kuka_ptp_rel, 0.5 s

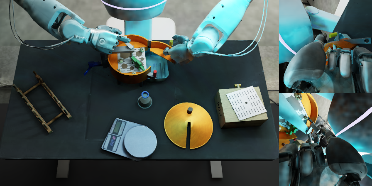R joints 85 -67 -4 120 -76 19 16, 269 -46 237, -51 50 -70, -74 -67 6, 29, tips -47 -78 199, -44 -115 199, -24 -78 97, -3 -79 92, 16 -86 82. L joints 114 -57 -48 107 -72 31 19, 243 165 141, -78 -10 -62, 58 -51 -64, 42, tips -48 73 196, -47 125 196, -24 80 99, -4 81 93, 15 86 83. Camera 988 7 1223, -43 1 -91, 2 100 0

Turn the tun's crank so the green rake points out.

R: GRIP(31.1)
L: PTP_REL {A1 -0.14, A2 -9.72, A3 -5.67, A4 10.33, A5 -4.42, A6 -0.11, A7 1.14}
L: GRIP(44.4)
